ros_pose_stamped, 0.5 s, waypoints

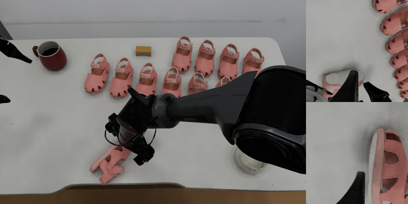R 233 84 93, 10 16 -98, -72 -66 -19, 84. L 315 320 290, 36 -35 -86, 68 -53 50, 94. Camera -8 24 712, 52 -1 -86, -3 -100 0
right_pose: {position: {x: 0.2329, y: 0.0845, z: 0.0928}, orientation: {x: -0.912, y: 0.398, z: -0.016, w: 0.095}}
right_gripper: {position: 0.0840}
left_pose: {position: {x: 0.3149, y: 0.3196, z: 0.2897}, orientation: {x: 0.870, y: 0.418, z: 0.090, w: 0.245}}
left_gripper: {position: 0.0941}

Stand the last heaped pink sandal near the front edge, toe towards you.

right_pose: {position: {x: 0.2304, y: 0.0969, z: 0.0911}, orientation: {x: -0.912, y: 0.399, z: -0.018, w: 0.092}}
right_gripper: {position: 0.0832}
left_pose: {position: {x: 0.3075, y: 0.3147, z: 0.2876}, orientation: {x: 0.871, y: 0.418, z: 0.073, w: 0.248}}
left_gripper: {position: 0.0947}
